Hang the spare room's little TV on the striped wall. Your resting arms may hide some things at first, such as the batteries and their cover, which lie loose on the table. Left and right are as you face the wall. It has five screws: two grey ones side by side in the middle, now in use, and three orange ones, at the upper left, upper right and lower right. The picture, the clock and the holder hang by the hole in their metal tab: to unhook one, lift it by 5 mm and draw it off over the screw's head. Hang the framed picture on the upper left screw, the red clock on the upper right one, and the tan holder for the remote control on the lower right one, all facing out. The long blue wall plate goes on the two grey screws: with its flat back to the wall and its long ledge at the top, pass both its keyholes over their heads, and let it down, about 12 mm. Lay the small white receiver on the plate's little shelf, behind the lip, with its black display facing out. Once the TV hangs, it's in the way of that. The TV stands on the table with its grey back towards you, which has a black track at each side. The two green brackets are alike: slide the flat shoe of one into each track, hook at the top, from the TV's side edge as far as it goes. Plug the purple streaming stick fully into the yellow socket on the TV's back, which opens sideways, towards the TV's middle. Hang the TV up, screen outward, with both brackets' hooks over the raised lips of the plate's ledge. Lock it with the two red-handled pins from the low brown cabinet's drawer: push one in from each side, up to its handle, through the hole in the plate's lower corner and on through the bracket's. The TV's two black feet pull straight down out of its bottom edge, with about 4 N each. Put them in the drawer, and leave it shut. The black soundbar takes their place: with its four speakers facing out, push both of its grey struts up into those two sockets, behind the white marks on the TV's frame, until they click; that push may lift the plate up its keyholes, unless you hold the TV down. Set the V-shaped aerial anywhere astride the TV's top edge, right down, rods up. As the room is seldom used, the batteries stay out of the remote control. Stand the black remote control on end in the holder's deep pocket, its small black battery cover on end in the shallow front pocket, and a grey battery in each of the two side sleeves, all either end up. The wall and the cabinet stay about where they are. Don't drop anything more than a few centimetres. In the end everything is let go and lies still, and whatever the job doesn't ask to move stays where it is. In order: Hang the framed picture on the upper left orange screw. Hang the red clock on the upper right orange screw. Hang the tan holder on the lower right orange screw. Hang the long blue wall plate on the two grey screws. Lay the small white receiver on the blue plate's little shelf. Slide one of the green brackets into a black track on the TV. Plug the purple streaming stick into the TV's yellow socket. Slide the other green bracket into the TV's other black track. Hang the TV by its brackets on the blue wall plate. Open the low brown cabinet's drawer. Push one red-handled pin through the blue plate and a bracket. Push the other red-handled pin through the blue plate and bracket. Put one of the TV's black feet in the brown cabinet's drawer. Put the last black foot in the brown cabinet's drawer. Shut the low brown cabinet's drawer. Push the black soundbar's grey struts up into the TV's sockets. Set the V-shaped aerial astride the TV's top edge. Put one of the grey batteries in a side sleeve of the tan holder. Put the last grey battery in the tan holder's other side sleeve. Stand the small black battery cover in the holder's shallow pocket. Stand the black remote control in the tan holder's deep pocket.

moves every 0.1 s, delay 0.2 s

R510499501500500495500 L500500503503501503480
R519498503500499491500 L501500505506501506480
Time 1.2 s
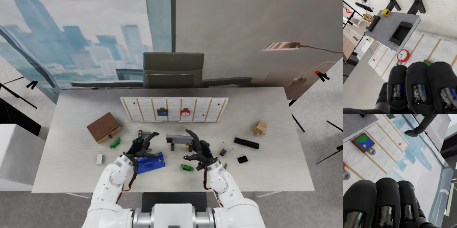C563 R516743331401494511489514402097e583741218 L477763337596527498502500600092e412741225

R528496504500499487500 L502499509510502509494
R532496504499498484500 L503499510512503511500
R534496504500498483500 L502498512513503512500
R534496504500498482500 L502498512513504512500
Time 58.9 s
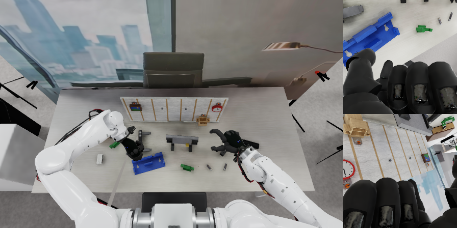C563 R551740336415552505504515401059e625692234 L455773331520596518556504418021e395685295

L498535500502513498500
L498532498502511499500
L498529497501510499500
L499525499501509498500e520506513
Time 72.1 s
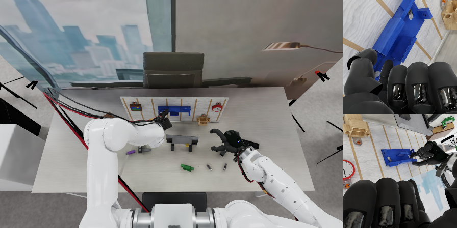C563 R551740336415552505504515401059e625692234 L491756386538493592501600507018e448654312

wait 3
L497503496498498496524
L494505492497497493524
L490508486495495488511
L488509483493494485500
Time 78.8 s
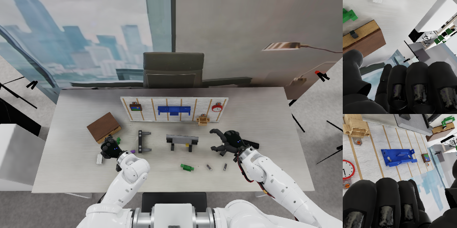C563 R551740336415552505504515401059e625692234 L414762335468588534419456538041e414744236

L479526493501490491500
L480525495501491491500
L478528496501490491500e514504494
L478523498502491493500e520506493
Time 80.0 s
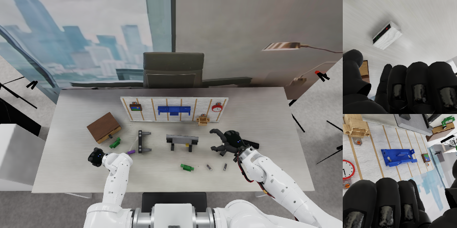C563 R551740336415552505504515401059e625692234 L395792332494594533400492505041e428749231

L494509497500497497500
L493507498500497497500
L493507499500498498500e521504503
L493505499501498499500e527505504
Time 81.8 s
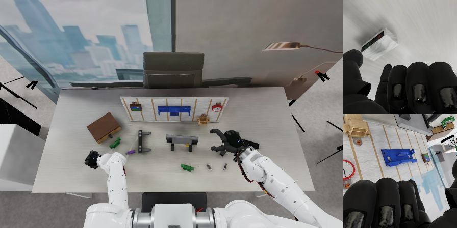C563 R551740336415552505504515401059e625692234 L389799332499594535400500497041e445752235

L499506499e521501506
L501509499
L499509499
L499505500
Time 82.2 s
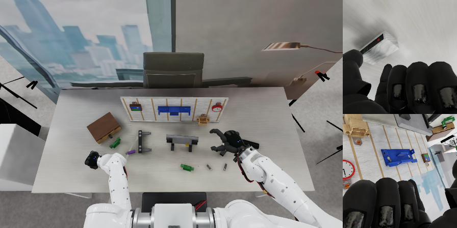C563 R551740336415552505504515401059e625692234 L389803332499594535400500497041e449752236

L500505500e513500505
L500506500e516499506
L501509499
L500505499
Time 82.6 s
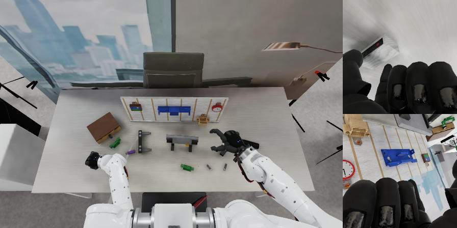C563 R551740336415552505504515401059e625692234 L388804332498594534400499497041e451752237

hold
hold
hold
L500500500500500500460
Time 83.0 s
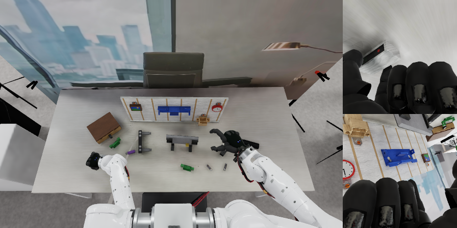C563 R551740336415552505504515401059e625692234 L389806331499594534400500497041e453752238

L500500500500500500460
L500500500500500500477
L500500500500500500477
L500500500500500500477
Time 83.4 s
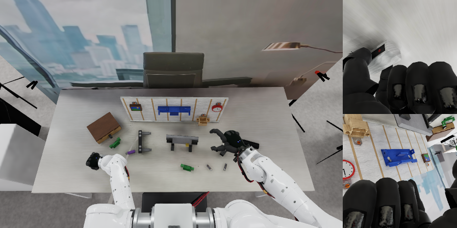C563 R551740336415552505504515401059e625691235 L389806331499594534400500497026e453752238

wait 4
R488501498505500497509 L500487500
R476502497510500495509 L500474500
R465502493512498494500 L501470497503502501490
R462503492514497492500 L503474493506504503490
R472503493509497495500 L503486491504503502490
R470505491508496494500 L505491486505505503490
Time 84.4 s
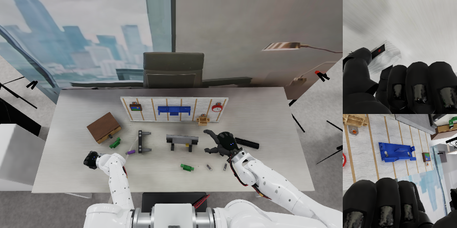C563 R541740335420557517503533406067e626687246 L389796330498592538400498499026e454751233

R466505492512497492500 L507489482508508506490
R468508488508495494500e490493547 L506494482505506505490
R468508489508496495500e487505540 L507493479506506504490
R467507492512498493500 L509487477510509506490
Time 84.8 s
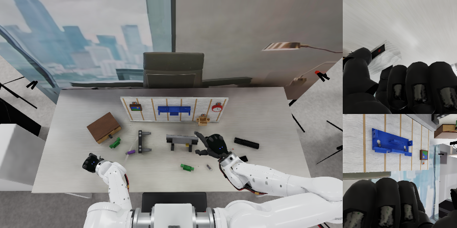C563 R530741333424561523510546412067e623680268 L391792325496589546400492506026e456747221

R470506490508497495500 L507493478506507505490e498482462
R469505490508497495500 L510493476505509501490e493478461
R466504492513498493500 L514485476508513501490
R471504491509497496500 L508489478505509501490
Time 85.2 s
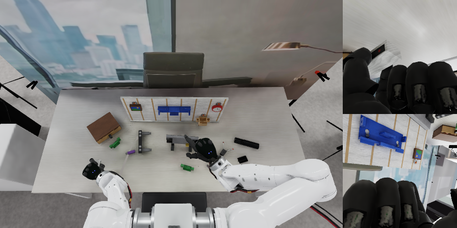C563 R521742332429563532514557419067e618682281 L394788319497582557402486515026e457742209

R471506491508497496500e483520521 L509491479502510498490
R467505494513498493500e491539504 L515486479503514495490e488470467
R474504494509499495500 L509489482502510497490e488475474
R478507496508502496500 L510489483500511496490
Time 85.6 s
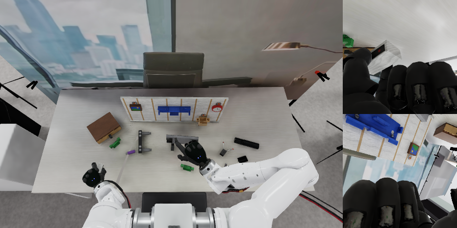C563 R509743329434562541522569431067e611690290 L400783311510576564405488530026e456732196

R471507495512500494500 L516486484500514492490
R481508497506501496500 L508490487499509496490
R485507497503501498500e492524494 L508492488498510495490
R482503497508500496500e490523497 L516489487499514490490
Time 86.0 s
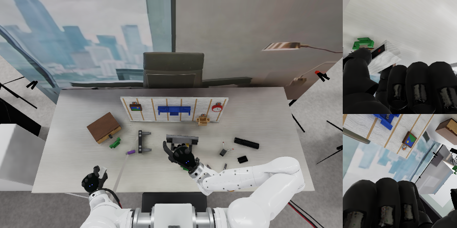C563 R497744327438560551529577443067e609706287 L405777305528574562411495546026e450720185

R488504498504500498500 L515486484498515490490
R495503499 L515487484497515490490
L515487486497516491490
Re504511485 L515487486497516490490
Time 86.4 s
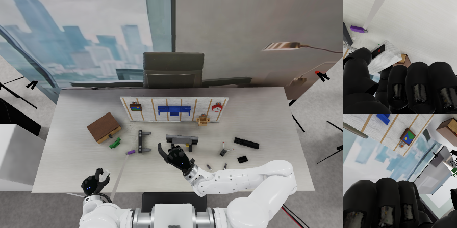C563 R493745327440559555532580449067e607713286 L412773300549568554421509561026e445713181

Re505513482 L516487487497515490490e489490497
R504504501 L517488487497515490490e492495499
L519487492499513488490
L521488494499512487490
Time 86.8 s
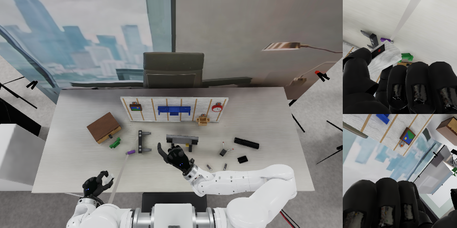C563 R493745327440559554531580448067e607715282 L421767295573557536442525578026e437707179

Re504512481 L527489498499510485490
Re504514479 L530489502499509484490e494510505
R503503500 L533490507500506484490e502518507
L531489514502502484490
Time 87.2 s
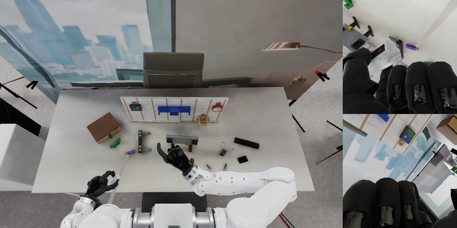C563 R493745327440558555531580449067e608717280 L432762293589539523461537584026e432707180

L525493511501501488490
Re502510484 L525495513501499489490
Re502511482 L528494518501497487490
R501502500 L527493517501497488490
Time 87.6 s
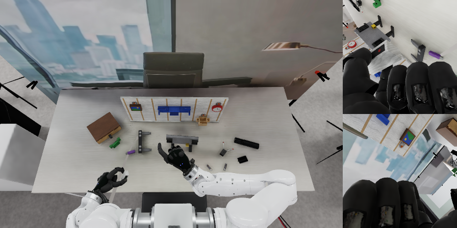C563 R492745327440559555532580449067e608718278 L441759298594523523469542585026e433712182

L527494519501495488490
L529494522501493487490
Re500508488 L527494520502494488490
Re500508487 L526493520502495488490
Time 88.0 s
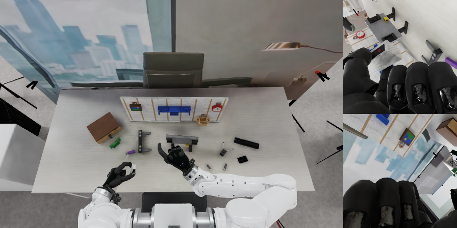C563 R493745327440559555531580449067e609721274 L453757306595505531470547583026e438719185

R501501500 L528495522501494488490
L526495521501494489490
L527494521501493488490
L528495522501493487490
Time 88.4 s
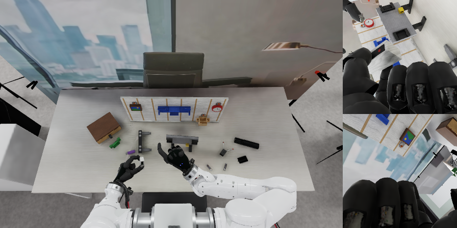C563 R492745327440559555531580449067e609722272 L463755315591489539471550581026e446725188

Re500506489 L527494520501494488490
Re500507488 L524495519501495489490
L521495517501495490490
L518497514501496492490
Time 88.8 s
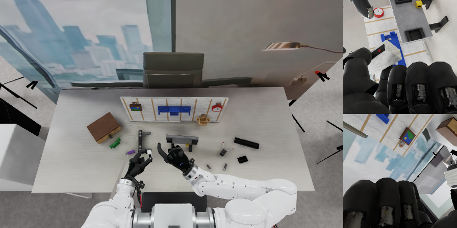C563 R493745327440559555532580449067e609723270 L473753323584475547472554579026e454729192

L515497511501497493490
L511498508500498496490e498504504
L509498507500498497490e494504503
Re499505492 L509498505500499497490
